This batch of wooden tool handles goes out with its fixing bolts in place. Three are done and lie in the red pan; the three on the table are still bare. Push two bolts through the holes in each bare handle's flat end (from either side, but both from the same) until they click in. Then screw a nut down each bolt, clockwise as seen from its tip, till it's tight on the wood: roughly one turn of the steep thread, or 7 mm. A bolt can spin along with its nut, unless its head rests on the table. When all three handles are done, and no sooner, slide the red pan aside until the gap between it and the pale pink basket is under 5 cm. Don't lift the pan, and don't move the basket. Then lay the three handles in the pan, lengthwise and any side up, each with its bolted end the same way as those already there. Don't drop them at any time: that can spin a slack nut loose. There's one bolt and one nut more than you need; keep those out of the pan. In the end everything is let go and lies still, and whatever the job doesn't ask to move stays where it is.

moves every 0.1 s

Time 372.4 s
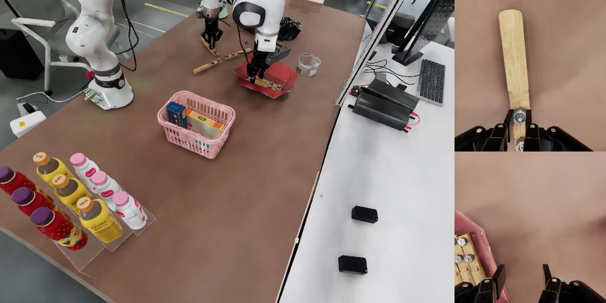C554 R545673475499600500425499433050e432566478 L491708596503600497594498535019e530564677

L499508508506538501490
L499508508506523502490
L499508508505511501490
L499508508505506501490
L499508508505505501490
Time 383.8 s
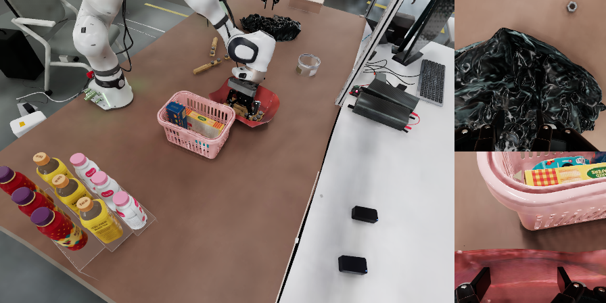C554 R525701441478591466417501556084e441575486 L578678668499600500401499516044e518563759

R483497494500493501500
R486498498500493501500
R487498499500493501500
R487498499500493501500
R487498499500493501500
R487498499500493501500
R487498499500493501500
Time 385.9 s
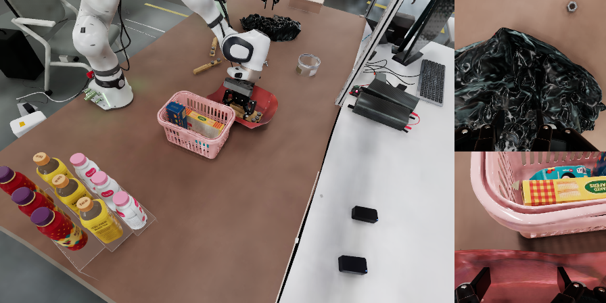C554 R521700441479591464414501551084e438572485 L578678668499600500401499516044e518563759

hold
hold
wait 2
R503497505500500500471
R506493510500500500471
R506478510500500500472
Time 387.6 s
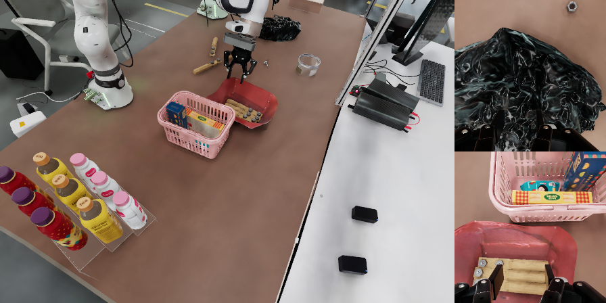C554 R518666466483593467410498543055e419558487 L578678668499600500401499516044e518563759

R482520598508497499500
R483517597509498498500
R483515596510499497500
R483514596510499497500
R483514596510499498500
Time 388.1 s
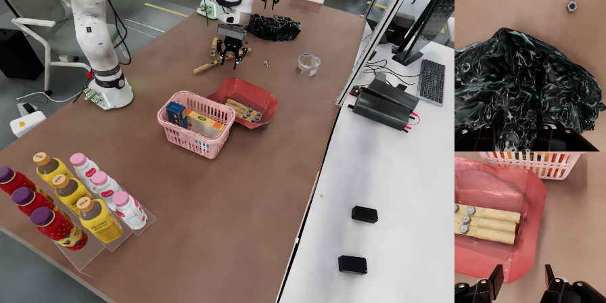C554 R512673500487596474406496534055e416557493 L578678668499600500401499516044e518563759

R483514596510498498500
R483515596510498498500
R484517596509499498500
R484519596509499498500
R486521597509499499500
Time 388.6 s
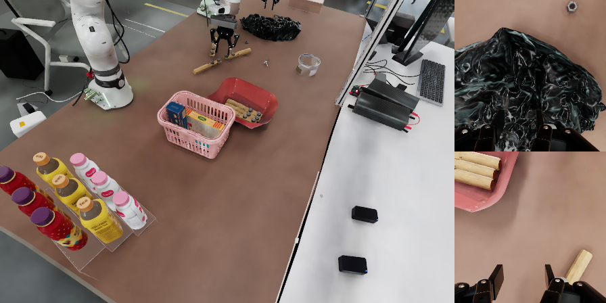C554 R505677533493598482403497525055e414557499 L578678668499600500401499516044e518563759

R487524597509499499500
R489526598508499500500
R491526599508499500500
R493526602508499500500
R494526603508499500500
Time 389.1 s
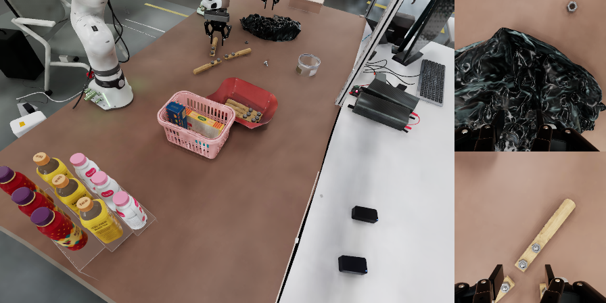C554 R498683565498599489401499516055e416561507 L578678668499600500401499516044e518563759

R494526603508499500500
R493526602507499500500
R494526595507499500500
R495526589506500501500
R498530572505501501500
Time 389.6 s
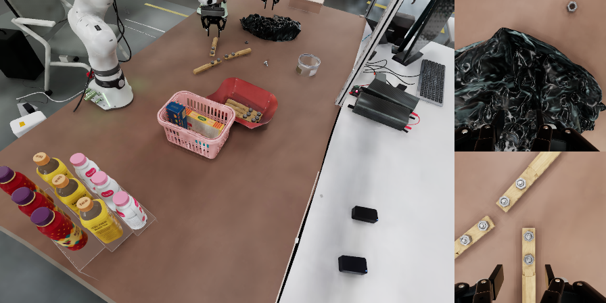C554 R493690595501600496400501508055e420569518 L578678668499600500401499516044e518563759

R500534559504502501500
R503535540503503502500
R504534527502504502500
R505526519502505502500
R504519516502505502500
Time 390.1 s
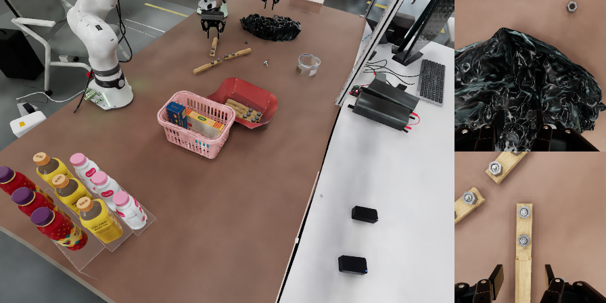C554 R493698604501600499400501506055e423575524 L578678668499600500401499516044e518563759

R504512515501505502500
R503509514501505502500
R503508514501505502500
R503509513501505502500
R502509513501505502500
R502509513501505502500
R502509513501505502500
R502509513501505502500
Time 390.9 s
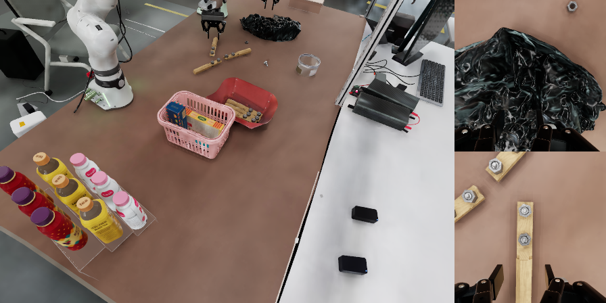C554 R493699604501600499400502506055e424576525 L578678668499600500401499516044e518563759

R502509513501505502500
R502508513501504502500
R502506511501503501500
R502502508
R501499504
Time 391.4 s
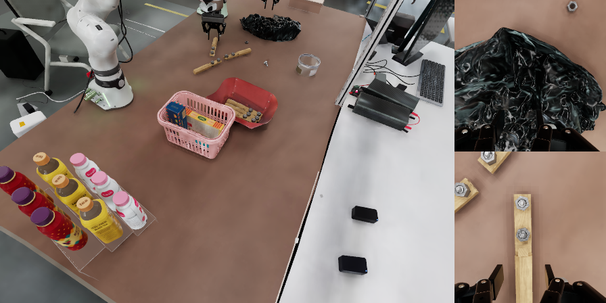C554 R493702607500600500400500509055e425579526 L578678668499600500401499516044e518563759

R501496503
R501496502
R500496502
R500496502
R500496502
R500496502
R500496502
R500496502
R500497501
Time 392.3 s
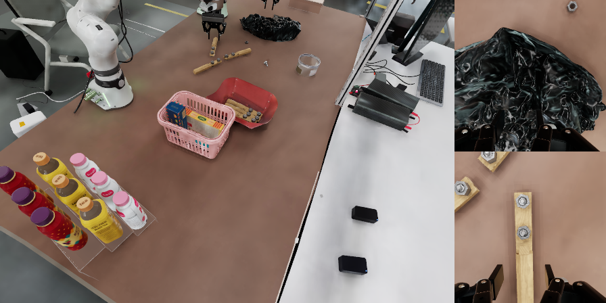C554 R494701608500600500401500510055e425579527 L579678668499600500401499516044e518563759

R499498500
R499498499
R499499499
R499499499
R499499499
R499499498
R499499498
R499499498
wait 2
R500507499
R501516499
R502525499
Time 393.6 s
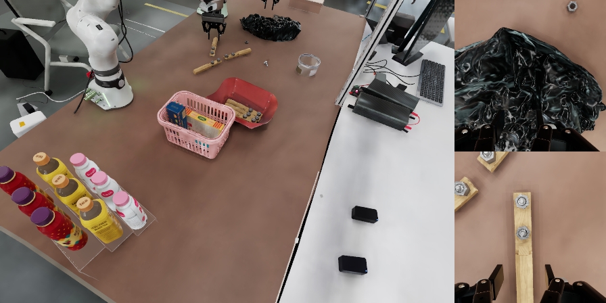C554 R493703607500600500401500510055e425580527 L579678668499600500401499516044e518563759

R502532500
R503531502
R504527504
R504517505
R505509505
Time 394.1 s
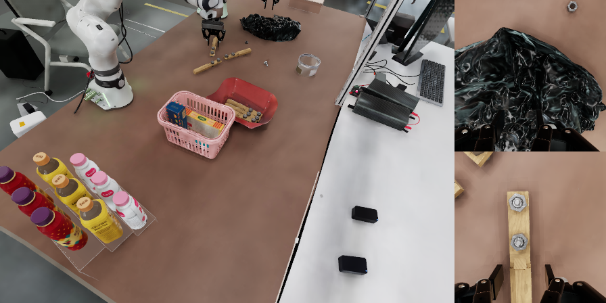C554 R493712606499600499401499511055e427584529 L579678668499600500401499516044e518563759

R505503505
R504501505
R503502503
R502503502
R501503501
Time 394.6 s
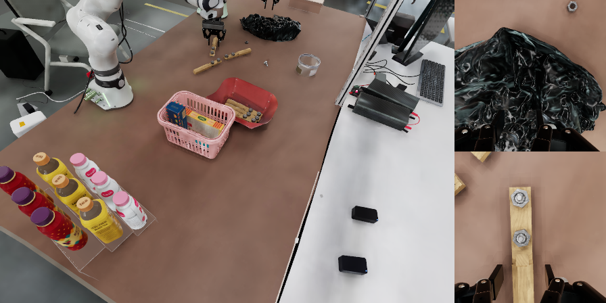C554 R494712607500600500401500511055e427584529 L579678668499600500401499516044e518563759

R501503501
R501503500
R501503500
R501503500
R501503500
R501503500
R501503500
R501502500
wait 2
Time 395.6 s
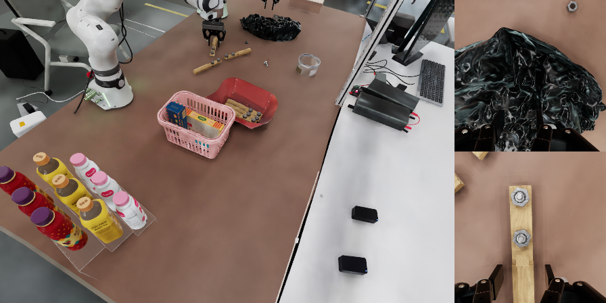C554 R494712607500600500401500511055e428584530 L579678668499600500401499516044e518563759

hold
hold
R500499500499499500460
R500499500499499500460
R500500499499499500460
R500500499499499500462
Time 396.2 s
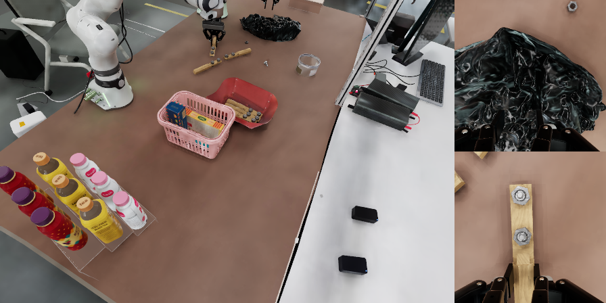C554 R494712608500600500401500511027e428584530 L579678668499600500401499516044e518563759

R500501498499499500473
R500500498499499500473
R500500498499499500473
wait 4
R500486498
R500471498
R504455479498495501490
R506442459498491502490
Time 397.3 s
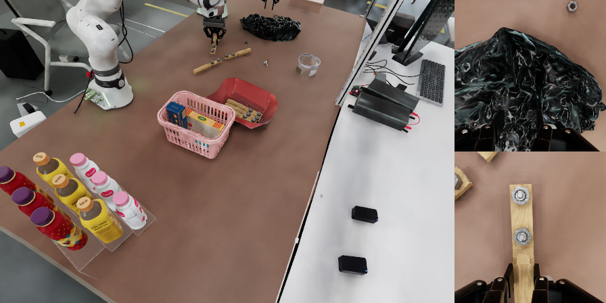C554 R495707607500600499400500509026e427582528 L579678668499600500401499516044e518563759

R509440434497487502490
R509444415497485503490
R505451403497484504490
R501456401497483504490
R498458403497482504490
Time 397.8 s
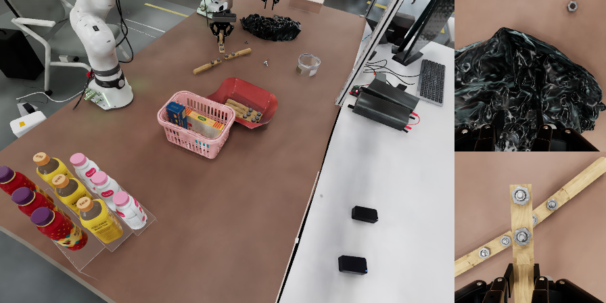C554 R504690580497600495401497490026e424570515 L579678668499600500401499516044e518563759

R496459406497482504490
R496461407497482504490
R497464407497481504490
R499471405497481504490
R500478404497481504490
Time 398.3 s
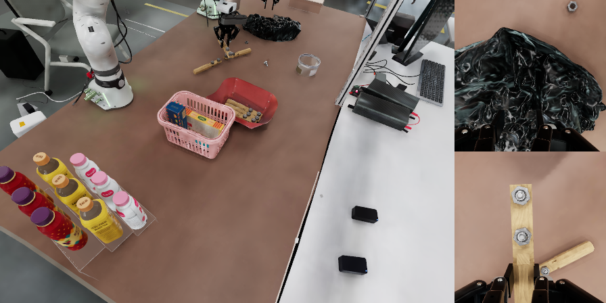C554 R509678547493599491405491469026e419560501 L579678668499600500401499516044e518563759

R501484404497481505490
R501487404497481505490
R501489405497480505490
R502490406498480505490
R502491408498481505490
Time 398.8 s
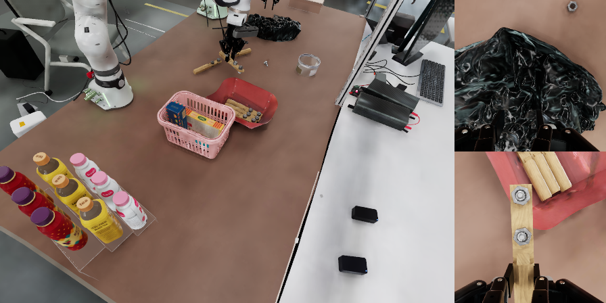C554 R515676512489598486416484448026e418558492 L579678668499600500401499516044e518563759

R502492409498481505490
R502493409498481505490
R502493410498480506490
R503494412498481506490
R505495413498481506490
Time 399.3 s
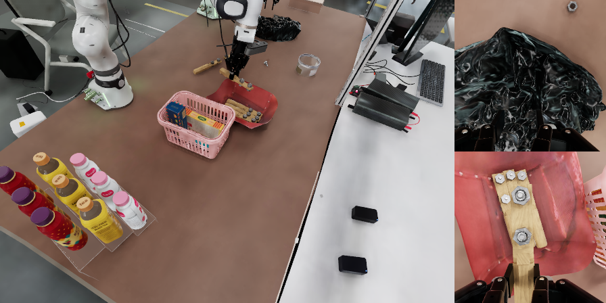C554 R519675477487597481432477431026e420558485 L579678668499600500401499516044e518563759

R508499421498483506490
R510502427498484506490
R509516449499488505490
R508529468499491504490
R506532485499494502490
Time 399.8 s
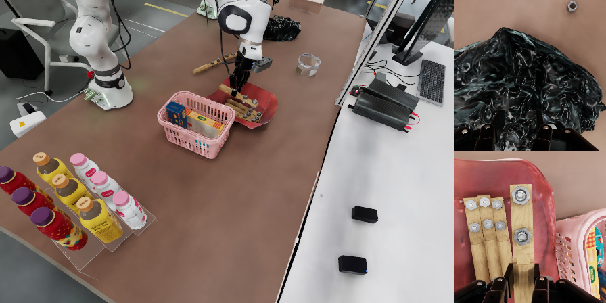C554 R521679455484596478444473422026e424560481 L579678668499600500401499516044e518563759

R505531494499496501490
R504520497
R503510498
R503502498
R503498498
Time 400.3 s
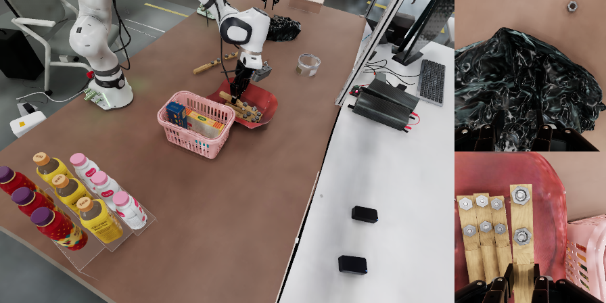C554 R522687455483596477445472421026e429563481 L579678668499600500401499516044e518563759

R503497498
R502497498
R501498498
R500498499
R500498499
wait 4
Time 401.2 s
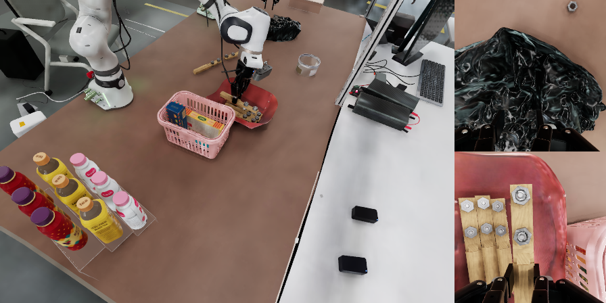C554 R522686454484596477446471421026e429563481 L579678668499600500401499516044e518563759

hold
R499499499
R499499499
R498498500
R498498500
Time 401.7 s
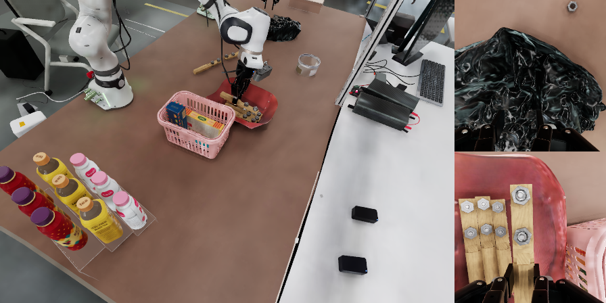C554 R523686454484596477446472420026e429563480 L579678668499600500401499516044e518563759

R498498501
R498498501
R497509499
R496520497
R494532495
R493543494
R494546495
R495543497
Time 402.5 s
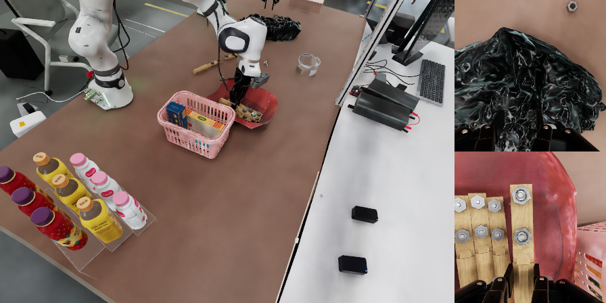C554 R522696452485596477447472420026e432566480 L579678668499600500401499516044e518563759

R497534499
R498525500
R498518500
R499515500
R499513499
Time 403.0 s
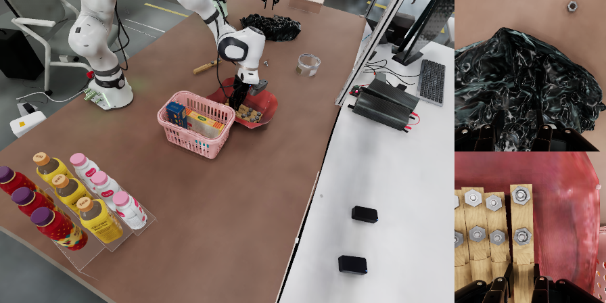C554 R521703452484596477448472419026e435569480 L579678668499600500401499516044e518563759

R498513499
R498512499
R498510499
R498508499
R498507499
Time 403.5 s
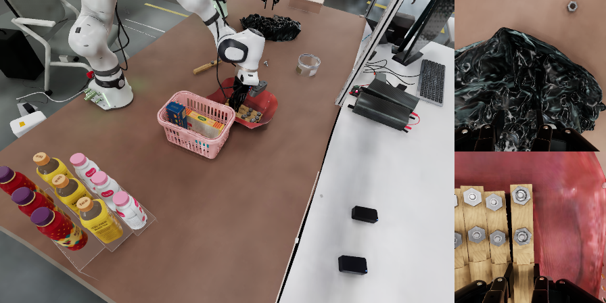C554 R521704452484596477448472419026e436569480 L579678668499600500401499516044e518563759

R498507499
R498506499
R499505499
R499503500
hold
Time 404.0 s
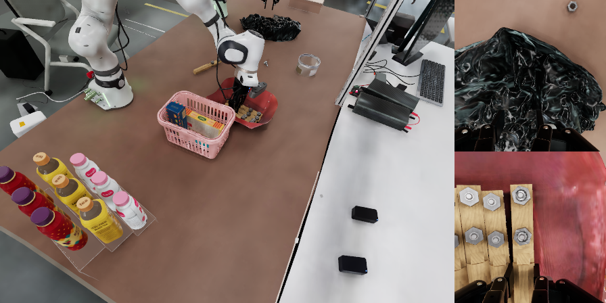C554 R521706452484596477447472420026e436570479 L579678668499600500401499516044e518563759

hold
hold
R499500500500501500514
R499498500500501500510
R499498500500501500510
hold
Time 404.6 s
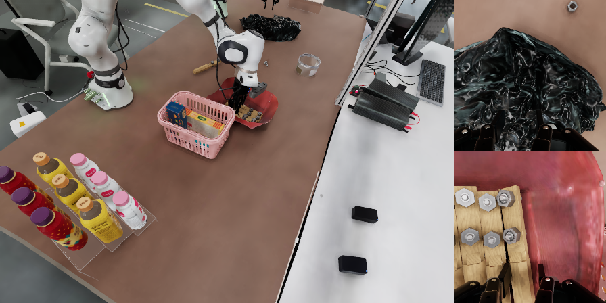C554 R521705452484596477447472420037e436570479 L579678668499600500401499516044e518563759

R500496503
R500492503
R501484505
R503476507
R502463506
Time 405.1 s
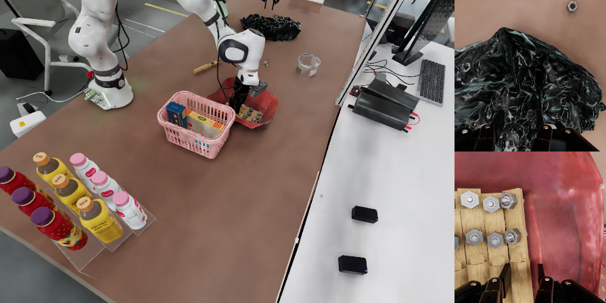C554 R522704452485596477446473420036e435569479 L579678668499600500401499516044e518563759

R499453505
R497435504
R496420504
R493410509501498501500
R491406514502495502500
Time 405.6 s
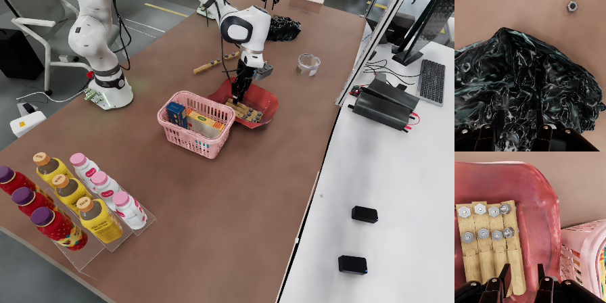C554 R523681453485596476445472422036e427562480 L579678668499600500401499516044e518563759

R481434538505485503500
R472464560508477504500
R464493578510471505500
R456510587511469506500
R454515589513468505500
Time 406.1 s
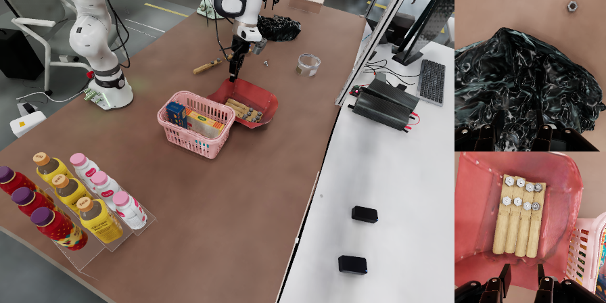C554 R517671474488597478470475408036e415555483 L579678668499600500401499516044e518563759

R454513587514468504500
R455510584513467502500
R455508583513467502500
R455507583512468501500
R455507582512468501500
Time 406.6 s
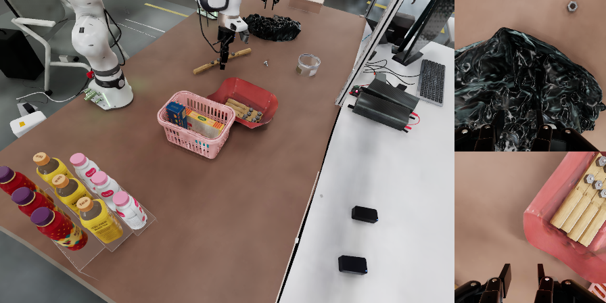C554 R504677505493599485510486401036e408552487 L579678668499600500401499516044e518563759

R457512581511468501500
R458516579511468501500
R460522576510469500500
R461527573510470500500
R465528566509473500500
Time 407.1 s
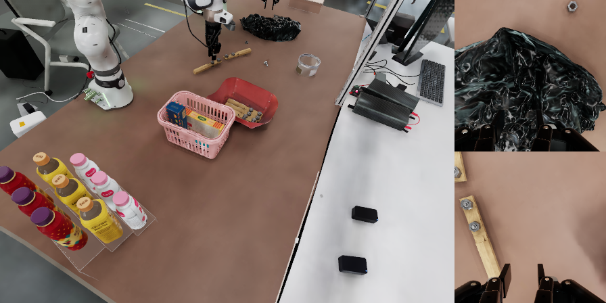C554 R492685534499600493547494412036e405552492 L579678668499600500401499516044e518563759

R468530561508475501500
R476532549507480501500
R481534540506484502500
R489532525504490502500
R493530513503494502500
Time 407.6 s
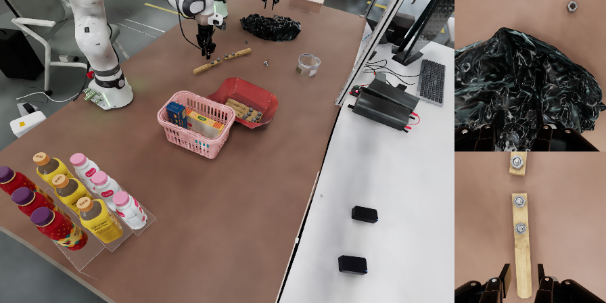C554 R484696550501600499564498423036e409554497 L579678668499600500401499516044e518563759

R497521506502496502500
R499514502501497502500
R500506501500497501500
hold
hold
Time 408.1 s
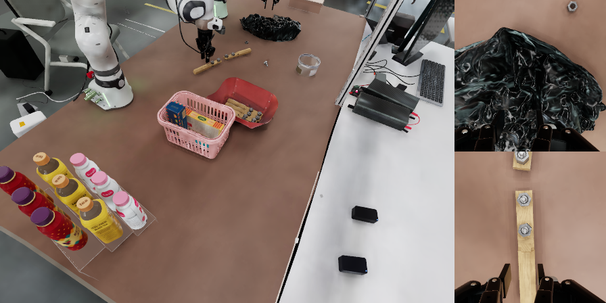C554 R483701551500600500565500424036e413556498 L579678668499600500401499516044e518563759

hold
hold
hold
hold
hold
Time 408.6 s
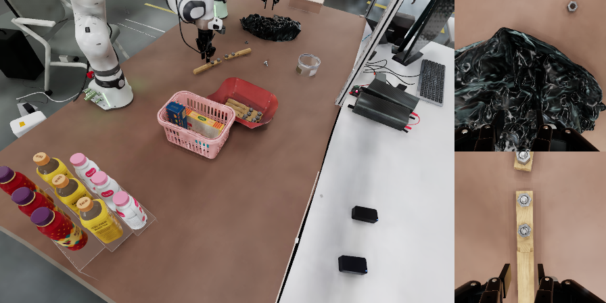C554 R484701551500600499567499425036e412556498 L579678668499600500401499516044e518563759

hold
hold
hold
hold
hold
R499510500500501501519
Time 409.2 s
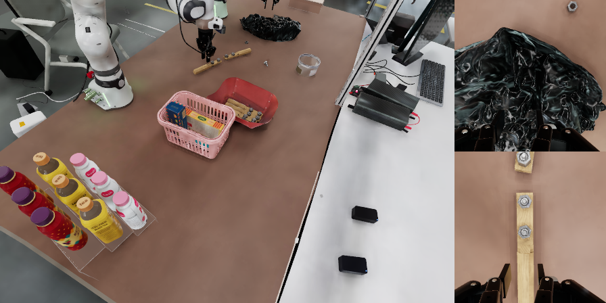C554 R484700551500600499567499426037e413556498 L579678668499600500401499516044e518563759

R499518500500501501519
R500527500501501501518
R502532501501501500505
R503530502
R503526502
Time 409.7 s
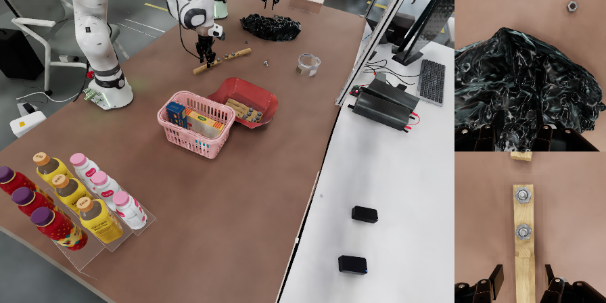C554 R483709551498600500566501425055e418559500 L579678668499600500401499516044e518563759

R504516502
R504507502
R504501502
R503499501
R502499501
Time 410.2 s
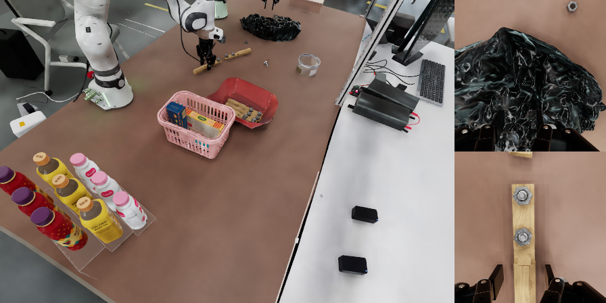C554 R483712551498600500566502425055e421561501 L579678668499600500401499516044e518563759

R502499500
R502499500
R502499499
R502499499
R502499499
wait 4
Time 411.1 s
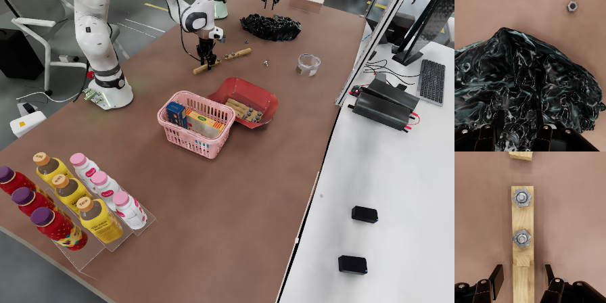C554 R484712551499600500567501426055e421561501 L579678668499600500401499516044e518563759

hold
hold
R498500499
R498500499
R498500499500500500460
